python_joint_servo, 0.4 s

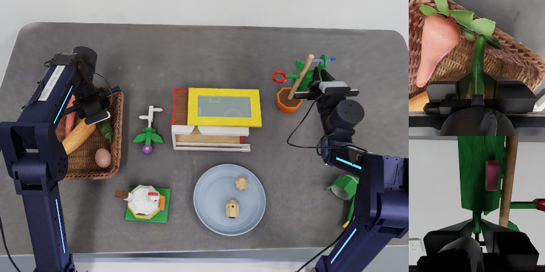R joints -7 112 53 60 -11 0, 538 -331 179, 100 8 1, -8 100 0, 13. L joints -1 132 115 -67 -1 148, 472 298 35, 6 1 -100, 51 -86 2, 20. Camera 11 10 865, 43 -3 -90, 0 -100 4
right.servo_j([-0.129, 1.948, 0.933, 1.056, -0.194, 0.000])
right.gripper.move(0.013)
left.servo_j([-0.012, 2.300, 2.000, -1.166, -0.023, 2.589])
left.gripper.move(0.020)

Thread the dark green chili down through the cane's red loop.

right.servo_j([-0.129, 1.945, 0.929, 1.059, -0.199, 0.008])
right.gripper.move(0.026)
left.gripper.move(0.013)
